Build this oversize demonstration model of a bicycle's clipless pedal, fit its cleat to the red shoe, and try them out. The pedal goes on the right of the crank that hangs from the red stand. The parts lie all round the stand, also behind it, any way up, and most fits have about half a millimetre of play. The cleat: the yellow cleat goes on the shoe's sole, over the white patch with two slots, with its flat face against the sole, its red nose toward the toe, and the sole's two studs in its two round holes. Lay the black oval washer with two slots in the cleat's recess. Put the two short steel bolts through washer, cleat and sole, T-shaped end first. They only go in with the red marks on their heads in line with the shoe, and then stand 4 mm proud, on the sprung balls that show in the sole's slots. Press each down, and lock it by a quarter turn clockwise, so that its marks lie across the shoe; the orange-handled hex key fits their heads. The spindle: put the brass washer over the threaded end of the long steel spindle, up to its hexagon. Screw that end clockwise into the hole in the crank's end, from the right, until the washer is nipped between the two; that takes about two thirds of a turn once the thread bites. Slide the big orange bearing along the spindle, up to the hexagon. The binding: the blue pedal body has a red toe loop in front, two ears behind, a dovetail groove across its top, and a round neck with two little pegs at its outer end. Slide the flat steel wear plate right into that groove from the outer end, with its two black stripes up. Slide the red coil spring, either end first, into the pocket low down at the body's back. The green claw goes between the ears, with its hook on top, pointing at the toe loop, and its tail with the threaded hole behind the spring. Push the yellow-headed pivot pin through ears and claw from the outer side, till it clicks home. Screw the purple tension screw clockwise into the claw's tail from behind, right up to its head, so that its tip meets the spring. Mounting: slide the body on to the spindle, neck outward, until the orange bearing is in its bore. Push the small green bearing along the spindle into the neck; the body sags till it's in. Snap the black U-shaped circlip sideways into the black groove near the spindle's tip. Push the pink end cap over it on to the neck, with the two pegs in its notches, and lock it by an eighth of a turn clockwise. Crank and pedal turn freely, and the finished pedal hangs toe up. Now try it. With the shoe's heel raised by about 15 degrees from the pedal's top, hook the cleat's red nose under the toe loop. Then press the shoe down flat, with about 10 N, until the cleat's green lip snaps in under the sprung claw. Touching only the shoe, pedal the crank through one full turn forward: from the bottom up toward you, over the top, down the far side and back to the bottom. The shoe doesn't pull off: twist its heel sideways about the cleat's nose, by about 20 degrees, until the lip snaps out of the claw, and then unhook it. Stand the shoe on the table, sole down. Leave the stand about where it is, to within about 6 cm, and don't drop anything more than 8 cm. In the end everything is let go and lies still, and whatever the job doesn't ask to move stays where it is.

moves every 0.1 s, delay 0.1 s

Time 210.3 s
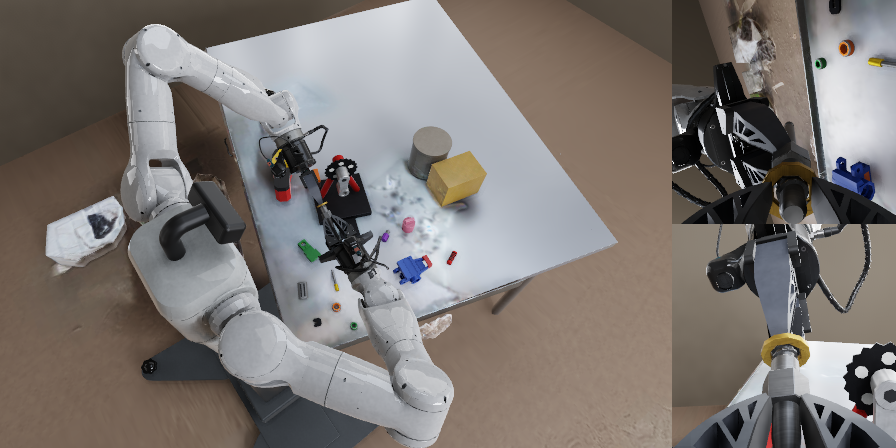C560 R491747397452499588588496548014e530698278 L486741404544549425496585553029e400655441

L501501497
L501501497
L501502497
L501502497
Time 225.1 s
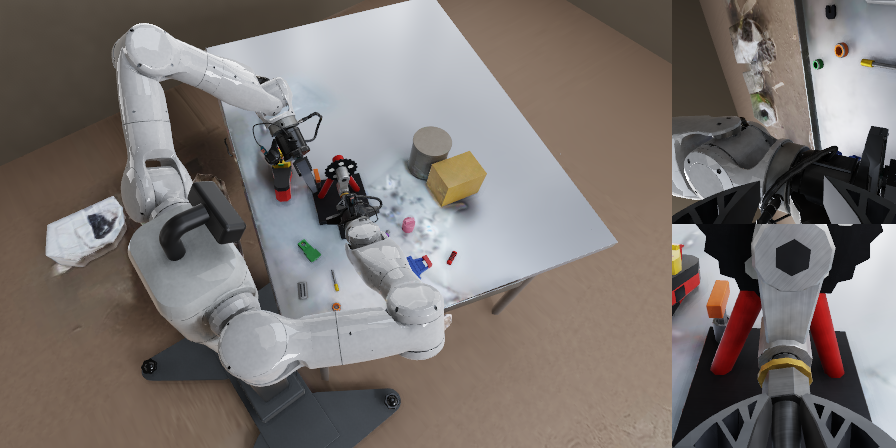C560 R504775428483551584597493524014e532695313 L482737411544549425496585553042e395654441

R499501502
R500500500
R500500500
hold
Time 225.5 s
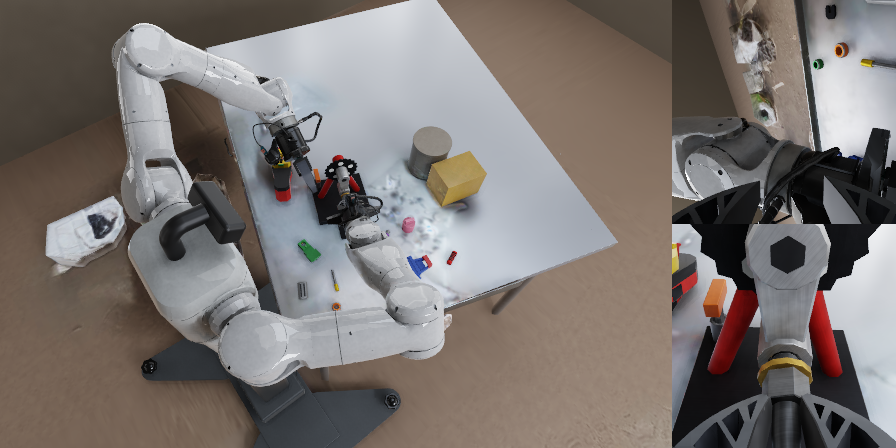C560 R504776429483551584597494523014e532695313 L482737411544549425496585553042e395654441

hold
hold
R500500500500500500514
R500500500500500500514
R500500500500500500511
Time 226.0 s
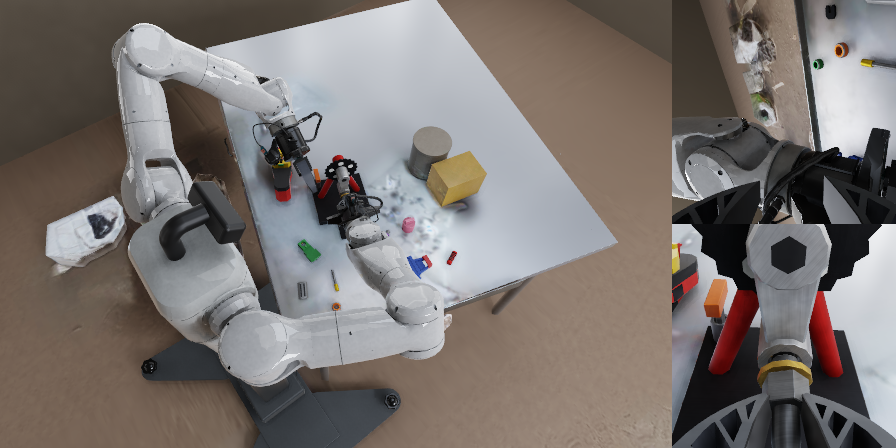C560 R504776429483551584597494523020e532695313 L482737411544549425496585553042e395654441

hold
hold
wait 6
R501497496
R502495491
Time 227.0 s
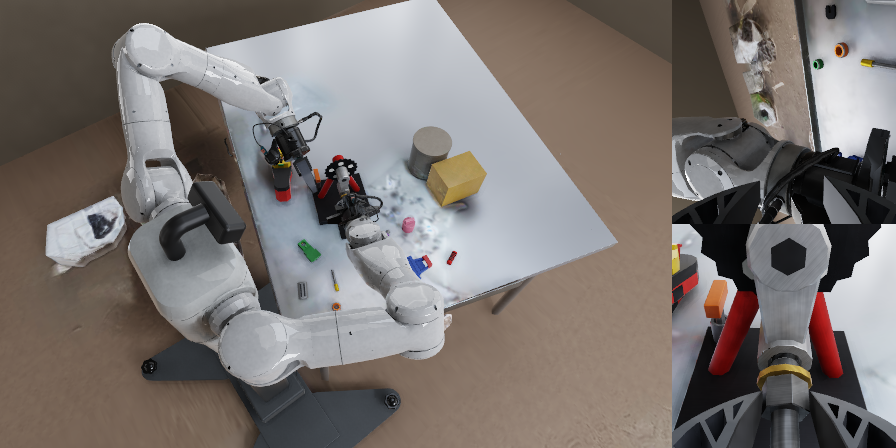C560 R504775429483551584597494523026e532695312 L482737411544549425496585553042e395654441

R503494488502500500500
R503495486503500500500
R503496485503500501500
R503496488
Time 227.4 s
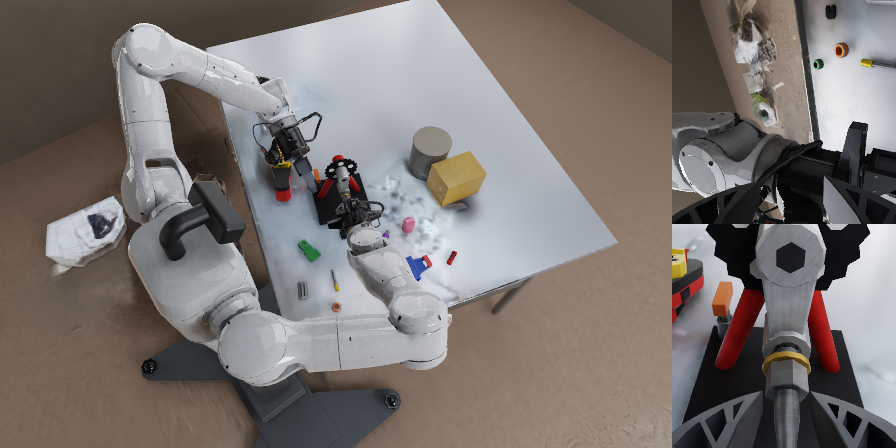C560 R505773424483549586597493523026e533694307 L482737411544549425496585553042e395654441

R503498488505500501500
R503499487509499502500
R504504484509500503500
R503504488506500502500
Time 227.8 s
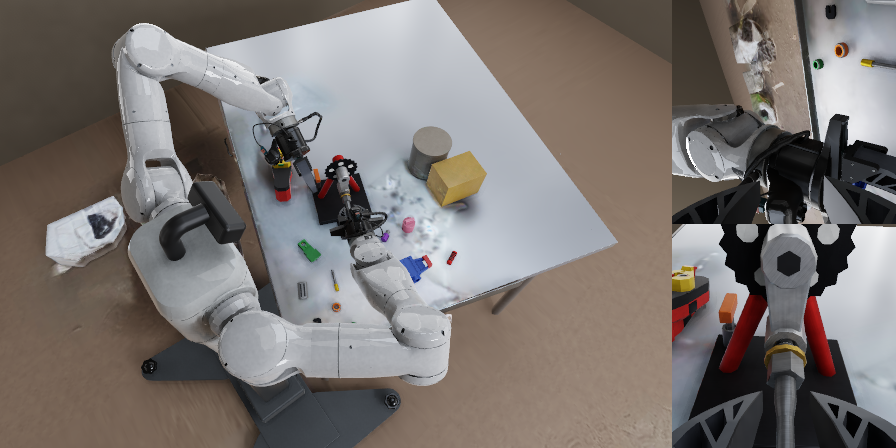C560 R506772419481539590597493524026e534696301 L482737411544549425496585553042e395654441

R503504491505499498500
R503502493506498494500
R503504491506498493500
R502503492507497493500
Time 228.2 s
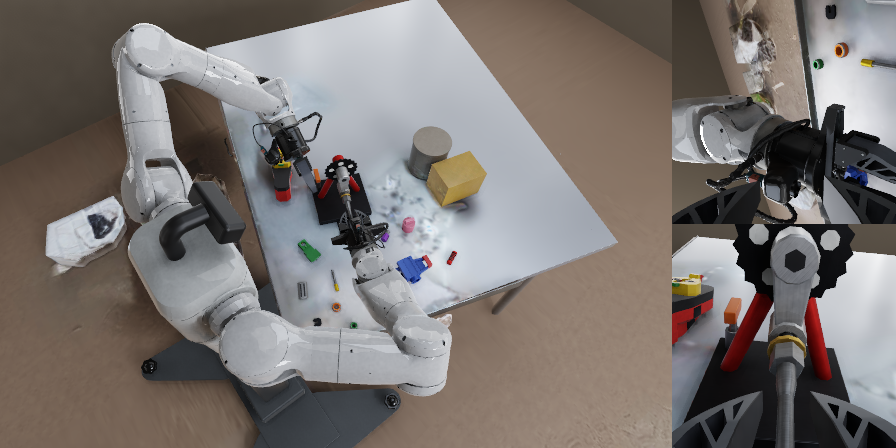C560 R506772416480532593596486525026e534699298 L482737411544549425496585553042e395654441

R503503494505497491513
R503503497504497488513
R501501499504496486507
R501500499503496486500
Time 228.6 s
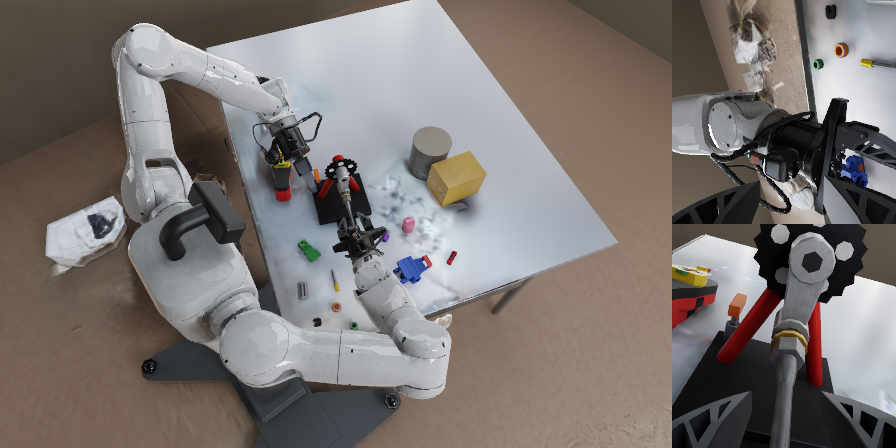C560 R507773414480527594591470529038e533700297 L482737411544549425496585553042e395654441

R501500499503496486500
R500500499503496486500
R500501499506492472500
R499500500509488458500
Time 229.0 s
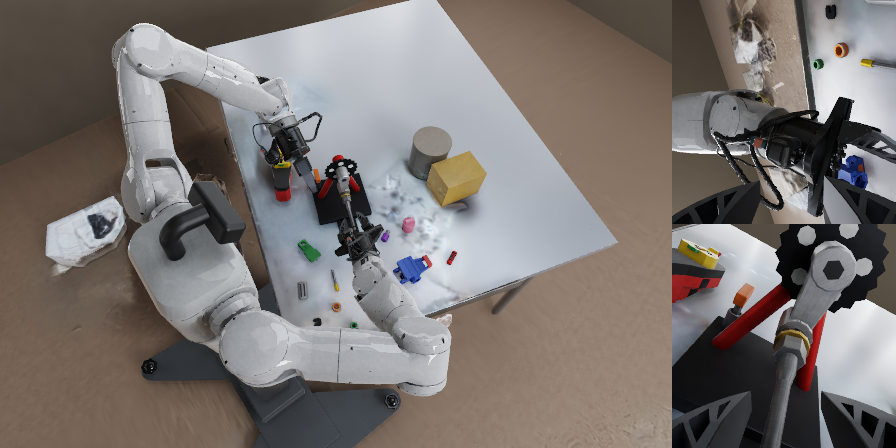C560 R507773413480527594578446532038e534698299 L482737411544549425496585553042e395654441

R499500500510487455500
R498500500510486455500
R499501500509487454500
R500500500509487454500
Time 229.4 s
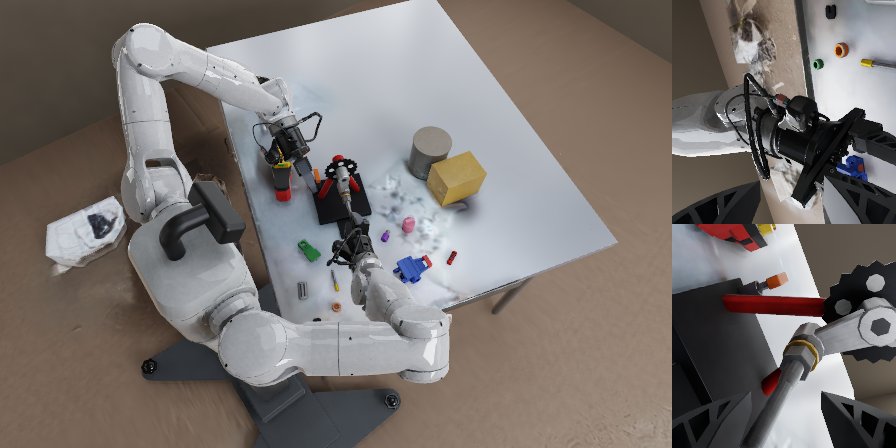C560 R507773413479526594528409531038e533696303 L482737411544549425496585553042e395654441

R499500500510487454500
R500500500510487454500
R500501500509486454500e492481532
R500500500509487454500e489479538
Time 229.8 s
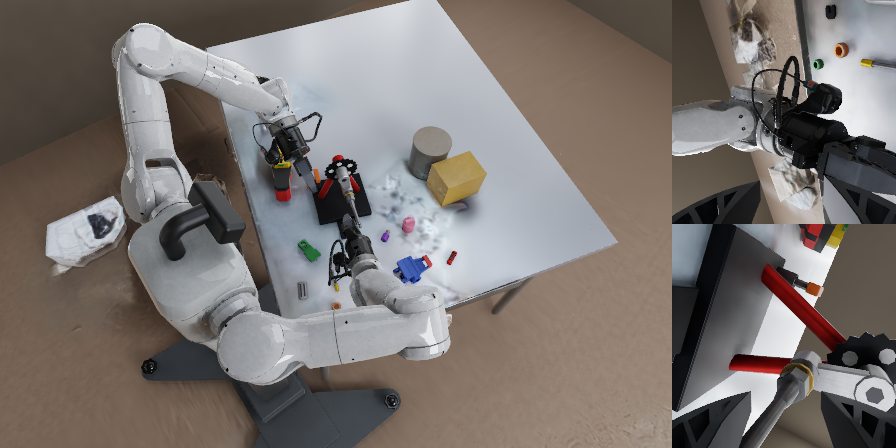C560 R507773413480526594457411515038e532691311 L482737411544549425496585553042e395654441

R499501500509487453500
R499501500509486453500
R499501500509485453500
R500501500509486453500e496498507
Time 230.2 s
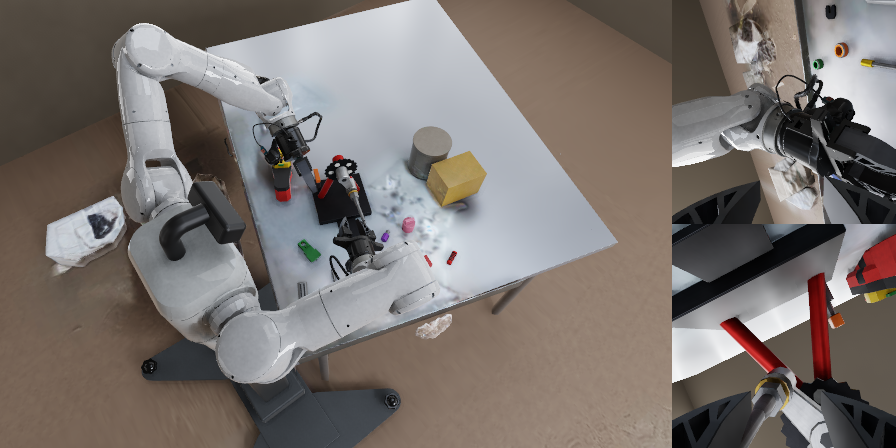C560 R507774413479527594407466489038e526683329 L482737411544549425496585553042e395654441

R501499500512486450500
R503496501515484443500
R500494502517481437500
R497490503518478432500
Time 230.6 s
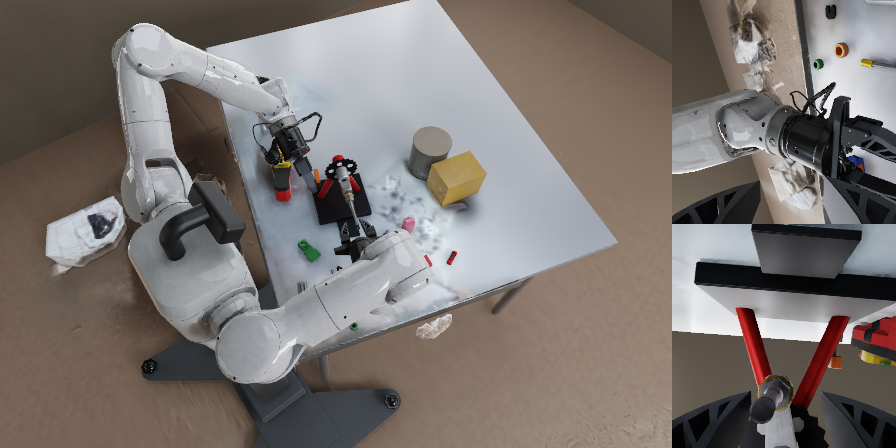C560 R508776413481530593405517475038e523681334 L482737411544549425496585553042e395654441

R496487503520476429500e496496505
R495483504522475429500e495495506
R495483503519481447500
R495489501511488471500
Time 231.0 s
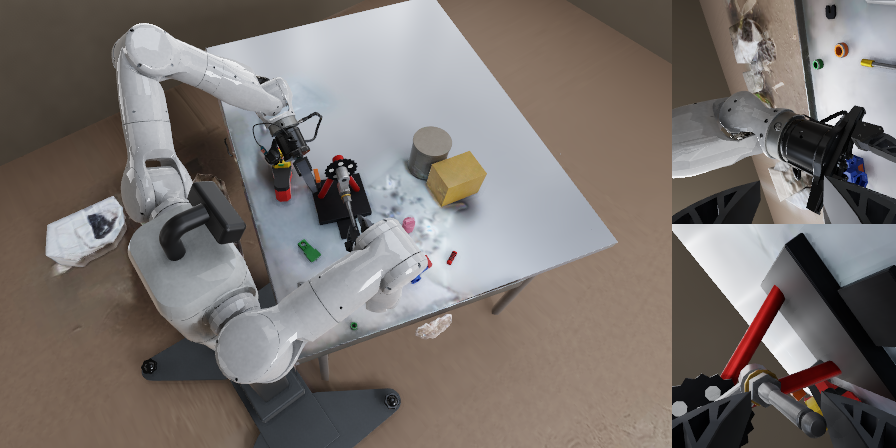C560 R508776413481530594447577465038e520680338 L482737411544549425496585553042e395654441

R498498499504494484500
R501500500503496486500
R500500500504496486500
R500500499504496486500
